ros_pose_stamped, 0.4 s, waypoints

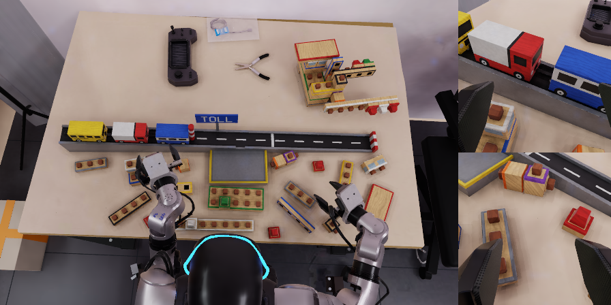R 285 -258 73, 67 58 -47, 66 -75 2, 56. L 348 212 132, 85 41 -31, 44 -90 1, 82. Camera 49 -6 985, 34 2 -94, 6 -100 0
right_pose: {position: {x: 0.2849, y: -0.2583, z: 0.0726}, orientation: {x: -0.801, y: -0.305, z: -0.485, w: 0.175}}
right_gripper: {position: 0.0557}
left_pose: {position: {x: 0.3481, y: 0.2116, z: 0.1319}, orientation: {x: -0.789, y: -0.184, z: -0.572, w: 0.129}}
left_gripper: {position: 0.0818}

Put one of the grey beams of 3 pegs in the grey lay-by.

right_pose: {position: {x: 0.2783, y: -0.2094, z: 0.0525}, orientation: {x: -0.779, y: -0.384, z: -0.443, w: 0.222}}
right_gripper: {position: 0.0552}
left_pose: {position: {x: 0.3482, y: 0.2116, z: 0.1321}, orientation: {x: -0.789, y: -0.184, z: -0.572, w: 0.129}}
